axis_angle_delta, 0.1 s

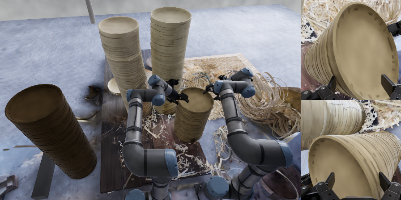R 535 -346 413, 17 57 -81, -35 -73 -59, 88. L 511 -157 413, -7 -69 -72, -48 -61 63, 88. Camera -244 202 1320, 67 -11 -74, -16 -99 0

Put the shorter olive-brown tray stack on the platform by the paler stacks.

right position: 0.2 0.4 1.0; rotation: 0.83 -0.50 0.24 0.8; gripper: 8.7
left position: -0.2 -0.6 1.2; rotation: -0.84 -0.45 -0.31 0.9; gripper: 8.8
